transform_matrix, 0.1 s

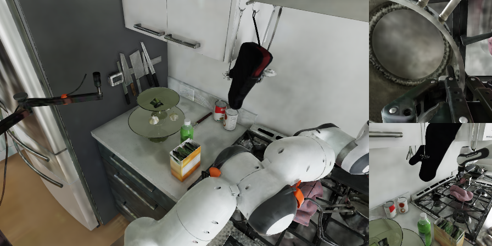R 718 -298 121, 14 -11 -98, 2 99 -11, 9. Camera -117 -214 892, 56 53 -63, 70 -72 2
matrix: -0.990 0.023 0.136 0.718 0.008 0.994 -0.108 -0.298 -0.138 -0.106 -0.985 0.121; gripper: 0.009

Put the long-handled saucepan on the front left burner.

matrix: -0.991 0.022 0.134 0.718 0.008 0.995 -0.104 -0.298 -0.136 -0.102 -0.986 0.129; gripper: 0.000
